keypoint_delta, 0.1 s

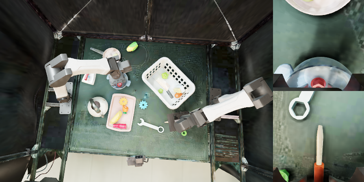R 277 1016 35, -25 97 -3, -14 -1 99, 47. L -112 1010 260, -1 100 9, 96 -1 27, 41. Camera 1030, 0 98 21, 100 0 0

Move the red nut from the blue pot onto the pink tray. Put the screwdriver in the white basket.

R492503500499500496501499505 L500503499504500501496500499
